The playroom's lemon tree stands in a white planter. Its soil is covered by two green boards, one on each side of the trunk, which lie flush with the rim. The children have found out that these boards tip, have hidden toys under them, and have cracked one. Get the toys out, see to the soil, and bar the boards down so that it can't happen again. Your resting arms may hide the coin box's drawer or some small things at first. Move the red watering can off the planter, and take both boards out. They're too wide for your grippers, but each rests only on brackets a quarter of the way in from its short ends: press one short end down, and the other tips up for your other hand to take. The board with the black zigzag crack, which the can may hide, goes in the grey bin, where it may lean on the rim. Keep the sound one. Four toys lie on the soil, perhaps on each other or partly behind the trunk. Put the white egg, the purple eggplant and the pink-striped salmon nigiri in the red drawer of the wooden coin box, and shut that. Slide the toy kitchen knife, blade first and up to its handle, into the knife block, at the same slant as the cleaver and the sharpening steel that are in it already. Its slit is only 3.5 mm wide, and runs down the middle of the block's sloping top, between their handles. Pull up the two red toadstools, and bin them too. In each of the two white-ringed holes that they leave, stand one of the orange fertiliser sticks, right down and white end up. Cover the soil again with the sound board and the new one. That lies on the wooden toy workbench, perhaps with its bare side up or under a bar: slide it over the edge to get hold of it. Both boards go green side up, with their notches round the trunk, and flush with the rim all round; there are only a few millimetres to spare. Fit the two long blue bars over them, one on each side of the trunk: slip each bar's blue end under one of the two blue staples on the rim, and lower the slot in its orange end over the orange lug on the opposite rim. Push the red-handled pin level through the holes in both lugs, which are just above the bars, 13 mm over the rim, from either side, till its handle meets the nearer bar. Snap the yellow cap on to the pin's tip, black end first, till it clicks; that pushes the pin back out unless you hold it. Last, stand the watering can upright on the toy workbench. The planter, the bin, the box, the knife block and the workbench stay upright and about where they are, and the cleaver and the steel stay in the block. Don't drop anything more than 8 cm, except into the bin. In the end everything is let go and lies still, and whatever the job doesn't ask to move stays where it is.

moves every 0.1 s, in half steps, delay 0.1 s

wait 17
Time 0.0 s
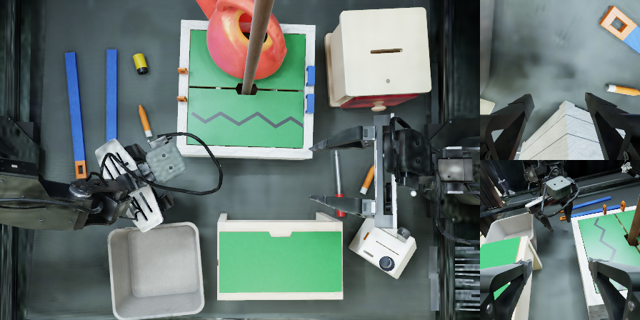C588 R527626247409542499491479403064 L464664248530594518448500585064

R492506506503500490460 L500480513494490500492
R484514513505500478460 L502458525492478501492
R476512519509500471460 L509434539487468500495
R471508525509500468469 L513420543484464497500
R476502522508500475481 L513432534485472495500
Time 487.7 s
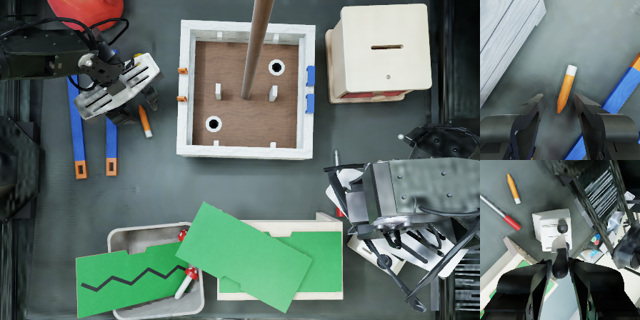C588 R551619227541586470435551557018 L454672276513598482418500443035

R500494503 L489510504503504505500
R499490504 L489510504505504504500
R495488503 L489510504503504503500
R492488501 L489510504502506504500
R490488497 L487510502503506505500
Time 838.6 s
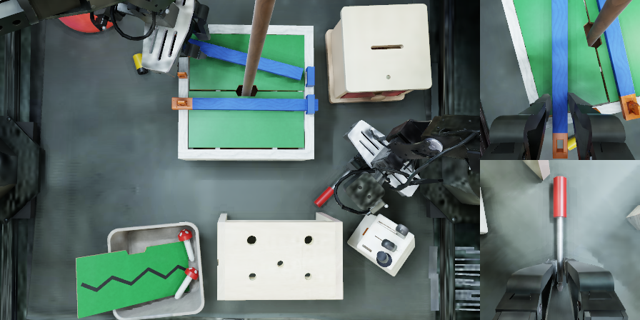C588 R558673248475594477569501427007 L486645299527596499477505403020

L498506499
L498504499
L498504499
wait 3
L498504499
hold
hold
L500508500
L501516498
L500518500
L501518498
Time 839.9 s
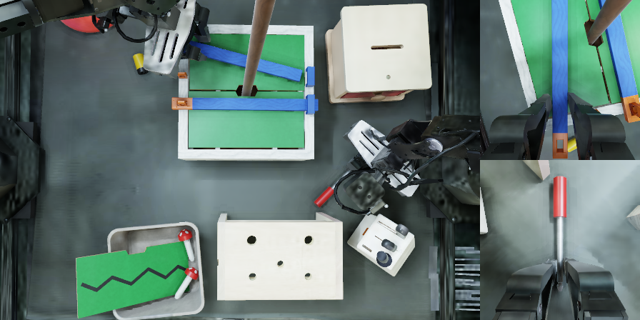C588 R558673248475594477569501427007 L486647299526597499477505403020

L508512499
L511508499
L513504498
L515504497
L515504497
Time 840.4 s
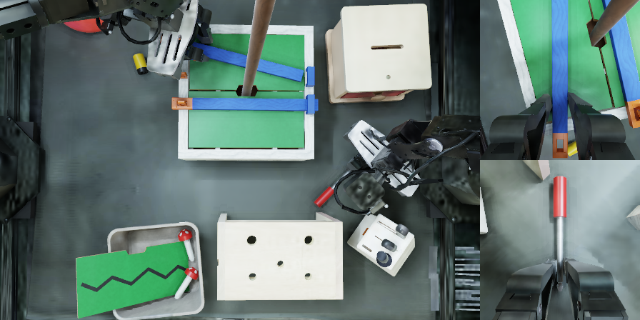C588 R558673248475594477569501427007 L487648299526596499477505403020

L515504497
L514504496
L515504497
L514504496
L514502496
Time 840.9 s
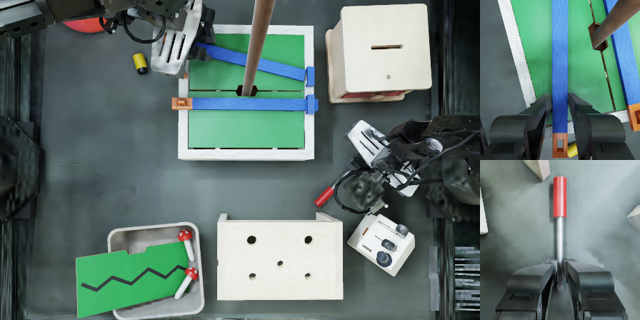C588 R558673248475594477569501427007 L488648300526597498477505403020

L514502496
L514502496
L514502496
L514502496
L514502496
L514502496
L514502496
L514502496
L514502496
L514502496
L514502496
L508502497
L500500500
L496502499
L490502499
L492502501
L489498501502500501490
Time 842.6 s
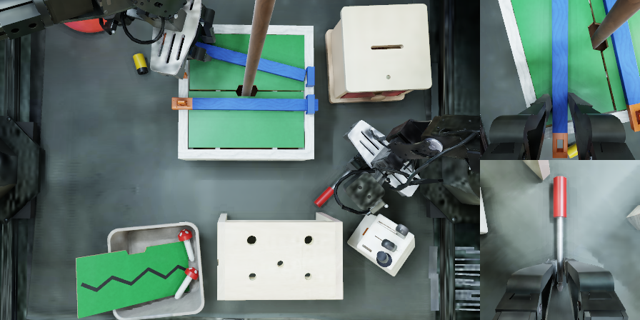C588 R558673248475594477569501427007 L488648300527596499477506403020

L489494501
L489492501
L492488501503500503490
L491488498
L495488496
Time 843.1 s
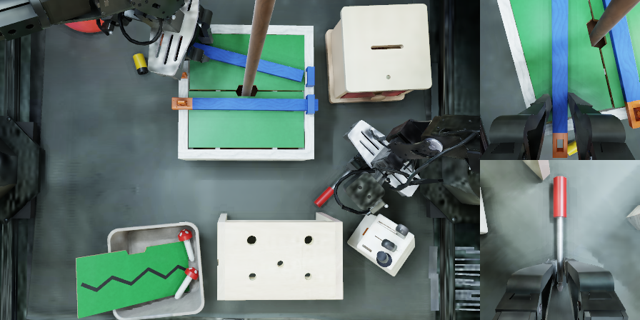C588 R558673248475594477569501427007 L487648299525597500477505403020

L495488496
L497488497
L498490499
L498490499
L498490499
L498490499
L498490499
L498490499
L500490500
L500492500
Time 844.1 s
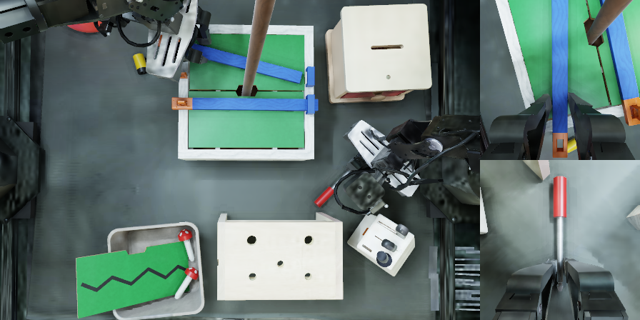C588 R558673248475594477569501427007 L486648299525597500477506403020

L500496500
L500496503
hold
L502496501
L502496501
hold
L502496501
L502496501
L500496503
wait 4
L502502501
L502508501
L503512500
L504514501
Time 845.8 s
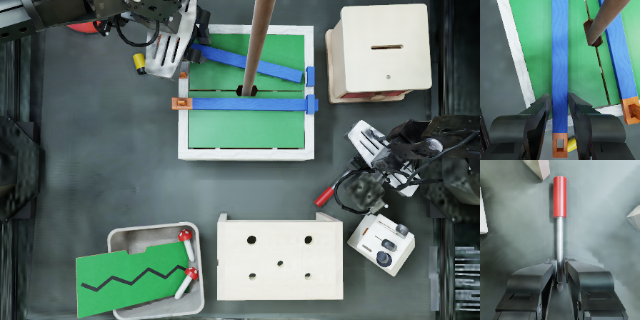C588 R558673248475594477569501427007 L486647299525597501477507403020

L507512498
L510512498
L511512499
L514510499
L516506500
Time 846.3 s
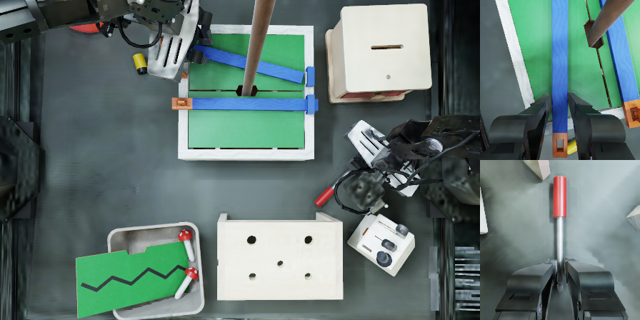C588 R558673248475594477569501427007 L487648299525597501477507403020

L516506500
L514506502
L514508502
L511506502
L507506501
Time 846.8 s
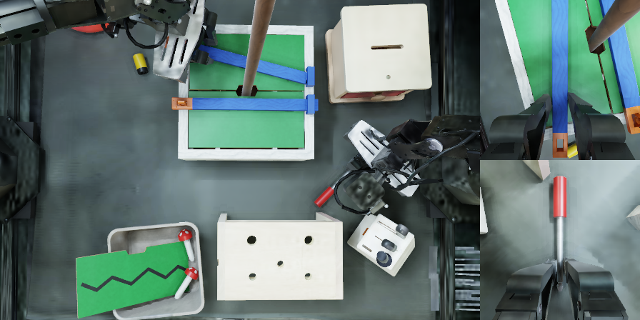C588 R558673248475594477569501427007 L489648299525597501477507403020

L507504501
L507506501
L507506501
L507506501
L507506501
L506504500
L506506502
L504504501
L504504498
L504504498
L503504500
L503504500
L503504500
L504504498
L503504500
L503504503
L503504505
L502504507
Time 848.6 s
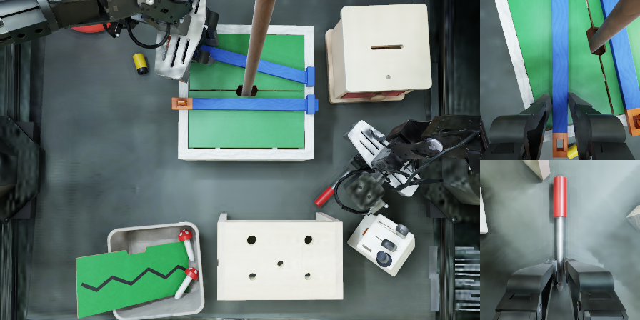C588 R558673248475594477569501427007 L489648299525597501477507403020

L502502510
L501504511
L501502514
L501502511
L502502510
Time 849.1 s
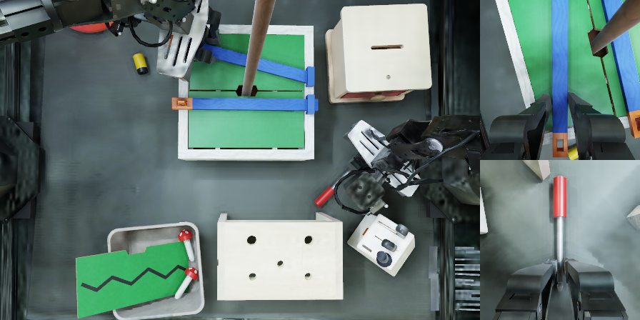C588 R558673248475594477569501427007 L490648299525597500476507403020

L502502504500494500490
L503502500500492500490
L503502497500490500490
L501502496500488500490
L502502494501488498490
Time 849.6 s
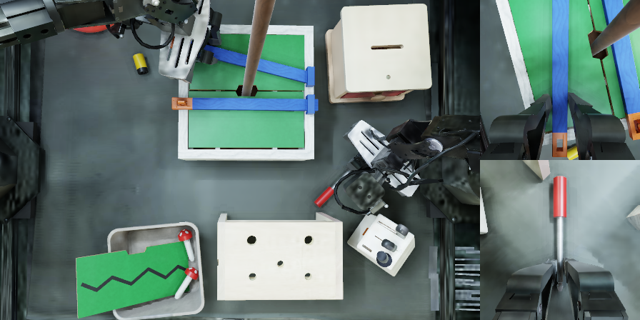C588 R558673248475594477569501427007 L490648299524597501478507403020

L501502493500490500490
L501502493498490499490
L503502490498492499490
L503502490498492499490
L503502490498492499490
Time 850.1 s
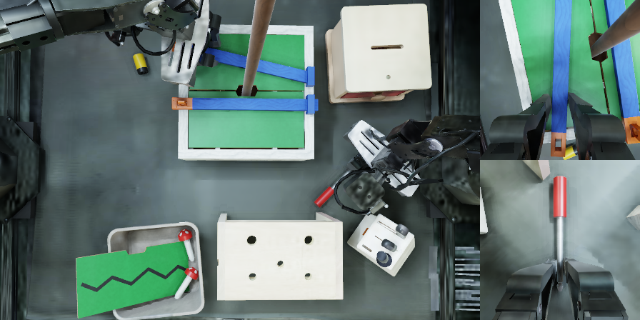C588 R558673248475594477569501427007 L490648298524597503483507402020

L503502490498492499490
L503502490500494497490
L504502493
L504500495
L504502495
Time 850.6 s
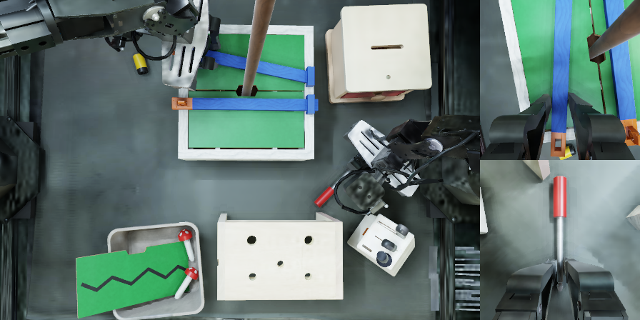C588 R558673248475594477569501427007 L490648297524597504485508401020

L505502494
L505502494
L505502494
L504502495
L504502495
L504502495
L504502495
L504502495
L504502495
L504502495
L505494491497496503490
L505488488495494509490
L506482490497496510490
L505484491498498511490
L502486494498500509490
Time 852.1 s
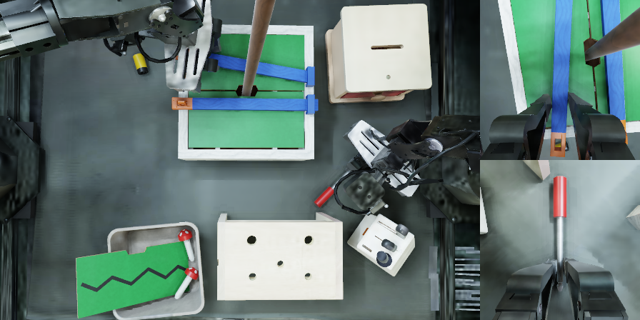C588 R558673248475594477569501427007 L491647295520598503490505401020

L502486494499500507490
L502490494499500507490
L502492494499502507490
L502494494498502506490
L502494494
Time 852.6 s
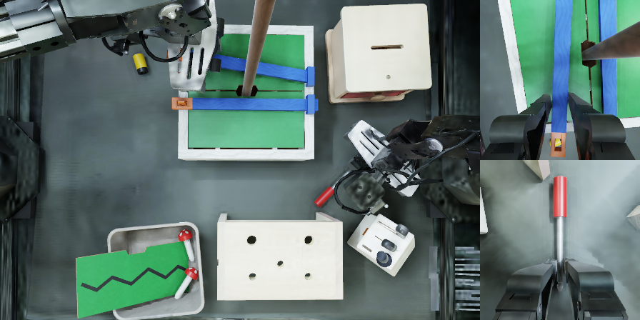C588 R558673248475594477569501427007 L491644294515599502491503400020

L502494494499502504490
L501494496
L504494495500502506490
L502494494
L502496494
